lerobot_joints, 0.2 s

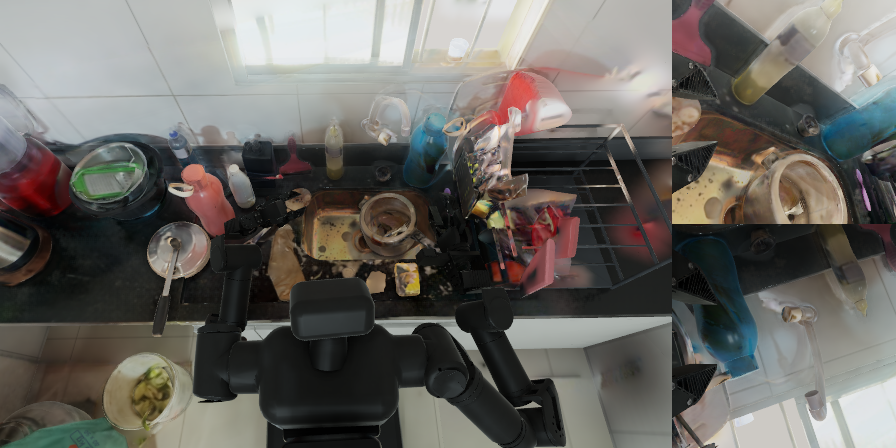R joints 41 -41 -32 -152 21 21 18, 447 -315 268, 98 17 -10, 15 -32 94, 56. L joints -13 12 -6 -120 -34 27 -70, 534 96 124, 59 -65 -48, -79 -38 -48, 41. Camera -101 -14 1185, 46 -1 -89, -2 -100 0
{"right_j1.pos": 40.8, "right_j2.pos": -40.9, "right_j3.pos": -32.3, "right_j4.pos": -151.5, "right_j5.pos": 20.8, "right_j6.pos": 21.4, "right_j7.pos": 17.7, "right_grip.pos": 52, "left_j1.pos": -12.7, "left_j2.pos": 12.5, "left_j3.pos": -6.1, "left_j4.pos": -119.8, "left_j5.pos": -33.9, "left_j6.pos": 26.6, "left_j7.pos": -69.8, "left_grip.pos": 38}

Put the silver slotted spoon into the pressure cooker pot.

{"right_j1.pos": 40.8, "right_j2.pos": -40.9, "right_j3.pos": -32.3, "right_j4.pos": -151.5, "right_j5.pos": 20.8, "right_j6.pos": 21.4, "right_j7.pos": 17.7, "right_grip.pos": 52, "left_j1.pos": -4.1, "left_j2.pos": 12.7, "left_j3.pos": 6.1, "left_j4.pos": -125.7, "left_j5.pos": -26.4, "left_j6.pos": 36.5, "left_j7.pos": -71.7, "left_grip.pos": 38}
